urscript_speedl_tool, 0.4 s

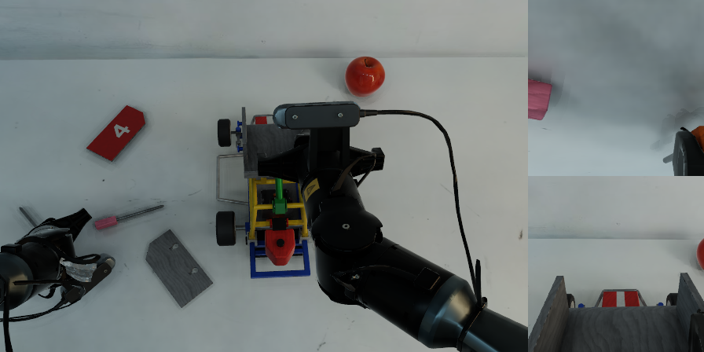R 62 443 345, -5 40 91, 100 0 5, 5. L -360 660 290, -47 76 45, -69 0 -73, 11. Camera 684, 0 85 53, 100 0 0

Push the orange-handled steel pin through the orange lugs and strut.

speedl(in_tool([0.000, 0.000, 0.000, 0.00, 0.00, 0.00]), a=5) # right
rq_move(255) # right
speedl(in_tool([-0.014, -0.001, -0.016, 0.00, 0.00, 0.01]), a=5) # left
rq_move(255) # left
